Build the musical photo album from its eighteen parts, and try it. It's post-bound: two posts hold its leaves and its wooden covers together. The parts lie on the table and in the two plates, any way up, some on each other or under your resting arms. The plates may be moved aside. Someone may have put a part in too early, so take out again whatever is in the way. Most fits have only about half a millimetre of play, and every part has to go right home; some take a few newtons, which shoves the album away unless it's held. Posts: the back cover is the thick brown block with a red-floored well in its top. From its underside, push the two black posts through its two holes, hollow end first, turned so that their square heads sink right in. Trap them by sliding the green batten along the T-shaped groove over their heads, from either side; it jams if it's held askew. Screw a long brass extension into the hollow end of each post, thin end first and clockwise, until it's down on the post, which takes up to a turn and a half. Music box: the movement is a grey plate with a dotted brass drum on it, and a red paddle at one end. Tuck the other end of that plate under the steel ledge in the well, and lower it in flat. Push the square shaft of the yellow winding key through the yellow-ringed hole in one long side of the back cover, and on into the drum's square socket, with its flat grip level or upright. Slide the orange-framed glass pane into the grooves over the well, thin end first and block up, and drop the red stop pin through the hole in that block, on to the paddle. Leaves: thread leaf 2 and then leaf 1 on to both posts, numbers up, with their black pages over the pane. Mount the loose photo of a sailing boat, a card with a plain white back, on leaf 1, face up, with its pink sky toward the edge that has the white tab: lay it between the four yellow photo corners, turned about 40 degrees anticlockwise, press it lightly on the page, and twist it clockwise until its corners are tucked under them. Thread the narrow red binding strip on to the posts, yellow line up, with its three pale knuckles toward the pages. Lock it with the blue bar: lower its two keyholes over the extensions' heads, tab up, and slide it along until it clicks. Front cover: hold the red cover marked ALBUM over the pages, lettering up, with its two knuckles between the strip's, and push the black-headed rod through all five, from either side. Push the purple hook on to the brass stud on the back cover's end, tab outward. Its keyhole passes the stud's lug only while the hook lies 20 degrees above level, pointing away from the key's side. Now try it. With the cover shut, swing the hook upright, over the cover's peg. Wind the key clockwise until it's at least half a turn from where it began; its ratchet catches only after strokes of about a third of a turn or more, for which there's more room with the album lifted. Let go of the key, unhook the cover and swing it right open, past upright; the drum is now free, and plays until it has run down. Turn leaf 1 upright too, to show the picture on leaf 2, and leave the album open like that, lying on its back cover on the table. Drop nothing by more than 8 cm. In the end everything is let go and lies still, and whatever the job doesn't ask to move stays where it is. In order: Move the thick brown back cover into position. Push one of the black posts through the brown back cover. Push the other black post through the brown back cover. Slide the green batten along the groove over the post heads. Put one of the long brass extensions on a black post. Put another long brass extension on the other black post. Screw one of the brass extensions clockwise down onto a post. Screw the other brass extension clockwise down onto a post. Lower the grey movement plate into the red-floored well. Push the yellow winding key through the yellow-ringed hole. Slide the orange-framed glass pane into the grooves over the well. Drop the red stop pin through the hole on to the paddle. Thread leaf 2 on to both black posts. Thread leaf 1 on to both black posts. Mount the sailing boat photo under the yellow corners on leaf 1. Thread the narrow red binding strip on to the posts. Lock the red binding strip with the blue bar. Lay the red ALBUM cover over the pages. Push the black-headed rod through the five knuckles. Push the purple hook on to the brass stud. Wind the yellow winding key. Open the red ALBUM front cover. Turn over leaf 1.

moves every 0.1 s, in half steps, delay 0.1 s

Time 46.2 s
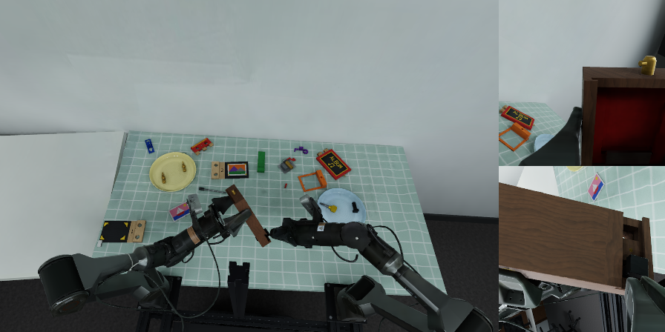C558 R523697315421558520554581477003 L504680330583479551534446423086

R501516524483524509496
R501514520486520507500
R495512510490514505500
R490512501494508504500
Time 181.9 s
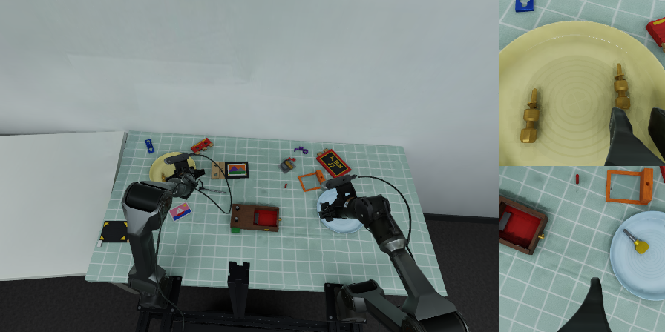C558 R572707340491590543595495531058 L444750395480572566596501528025

L492518525
L493512518
L495512518
L495512520
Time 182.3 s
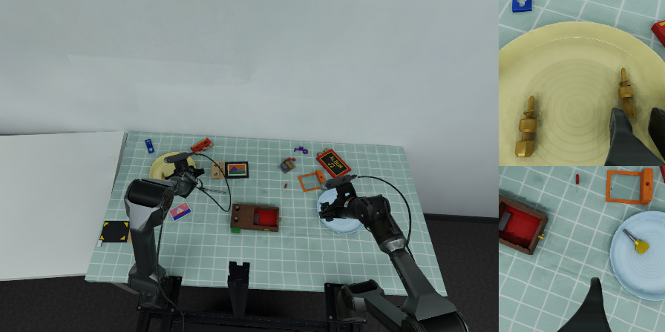C558 R572707340491590543595495531058 L443752397480572566596501528025

L495514520
L495512516
L495510514
L495508514
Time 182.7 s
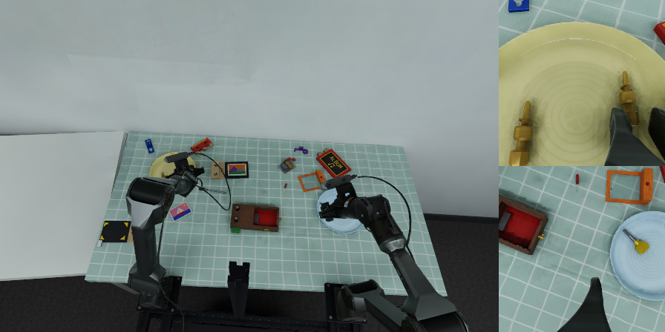C558 R572707340491590543595495531058 L443753399480572566596501528025

L495506512
L497504510
L497504508
L499504508
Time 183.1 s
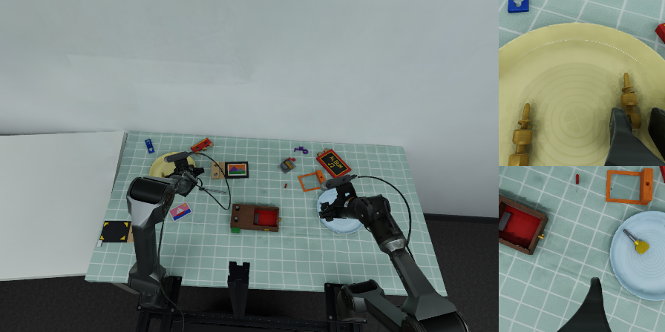C558 R572707340491590543595495531058 L443754400480572566596501528025

L499504508
L497504508
L499504508
L499504508
L497504508
L497504508
L499504508
L499504508
L499504508
L499504508
L499504508
L498504506
L498504504
hold
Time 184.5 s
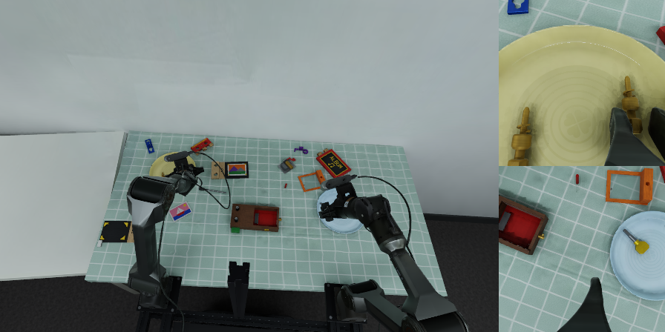C558 R572707340491590543595495531058 L442754400480572566596501529025

hold
hold
hold
hold
hold
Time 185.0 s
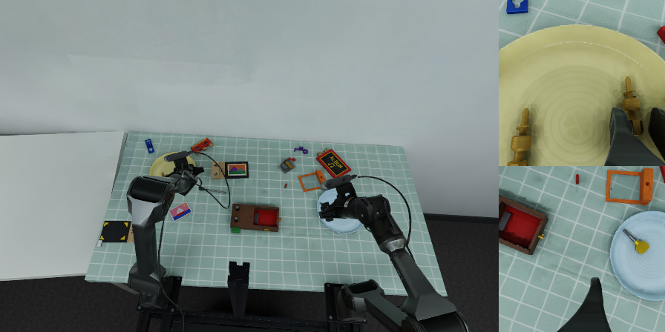C558 R572707340491590543595495531058 L442754401480572566596500528025

hold
L500500500500500498475
L500500500500500500475
L500500500500500500488
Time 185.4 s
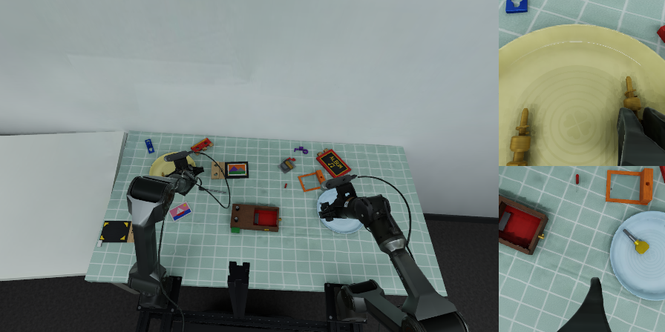C558 R572707340491590543595495531058 L442754401480572566596500528013

L500500500500500500488
L502500498500500500488
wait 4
L502476500
L502454498500500498490
L520444497501500484490
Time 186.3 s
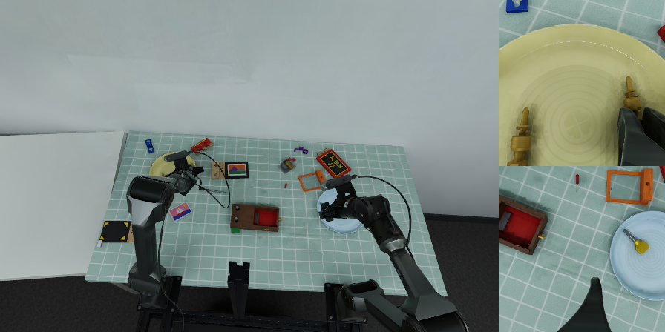C558 R572707340491590543595495531058 L442753400480573566596500528012

L538442500504496470490
R493504508502492498500 L554456497503494458490
R485508515502484494500 L562468492503492452490
R470516526505472488500 L567472488499490448490
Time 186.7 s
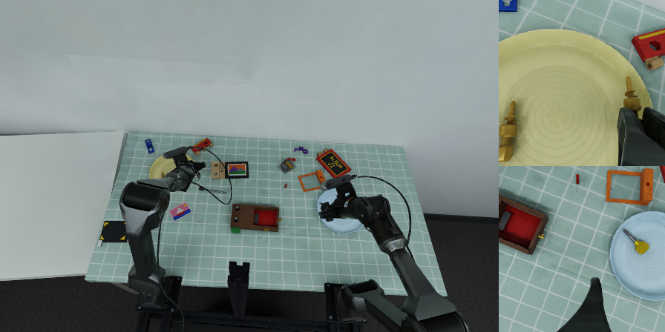C558 R572707341491590543594494532058 L448747400490575566594486530012

R458522535507462484500 L569474484497490448490
R452526539509458479500 L571476478495494450490
R450528537509456479500 L572476473493492448490
R446526535511454479500 L570478468489492449490
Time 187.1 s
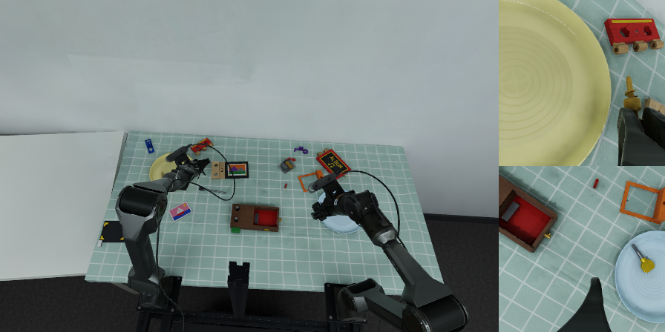C558 R565710345489590543586486550058 L458744398507576564585462536012

R442526534511454481500 L570482462485492449490
R440528530511452481500 L567484458481490449490
R437530526511452481500 L567484454479490451490
R435530520511452483500 L567484448477492455490
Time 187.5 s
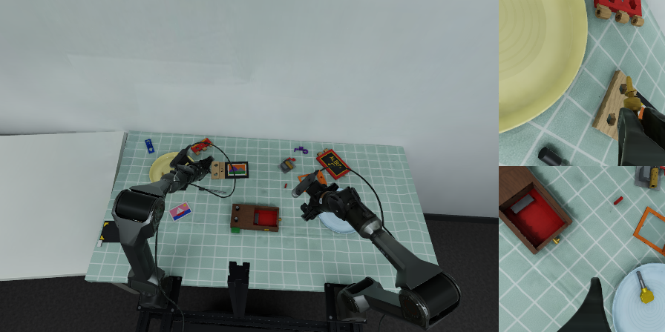C558 R556715349487589544568476569058 L468741393523577560568443546012

R433530518511454483500 L565484444475494457490
R431530514511454483500 L563484442471494458490
R429532510511452483500 L558486440469494460490
R426534507511452485500 L556486434468494462490
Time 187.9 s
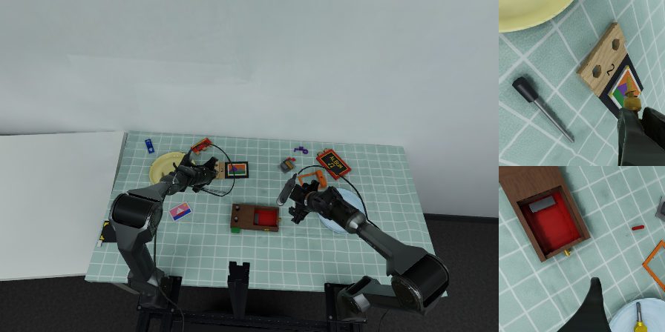C558 R543720351483588544543466584058 L478739385540577550548436560012

R426534503511452485500 L554488433466494464490
R426534497513452487500 L550488429464494466490
R425534493513450487500 L548488427462494468490
R425536487513450487500 L545488425460494470490
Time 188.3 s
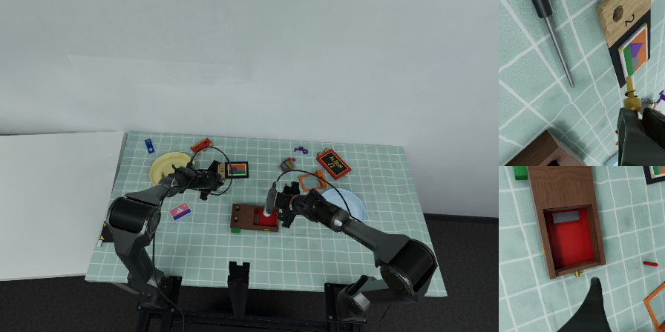C558 R533724350478587544521460589058 L485737376551576539533440573012

R425538483511450487500 L543488423458494471490
R427538479511452489500 L539488421456494473490
R426536477511454491500 L535486420454494475490
R438532478510460493500 L533486420455494479490
